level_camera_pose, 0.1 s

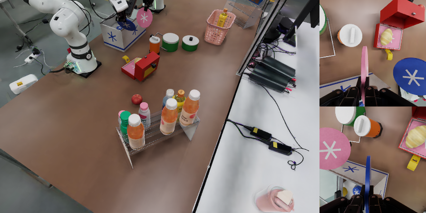R -188 569 1074, 9 87 48, -28 48 -83, 8. L -61 572 1228, -21 91 -36, -45 -42 -79, 8. Camera 877, 4 81 59, 100 -5 0
R453642518509587548472548417008 L485643557479591464455458421008

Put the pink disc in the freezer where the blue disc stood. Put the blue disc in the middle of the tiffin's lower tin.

R466647512508581558474557422000 L479643554484595474455469416000
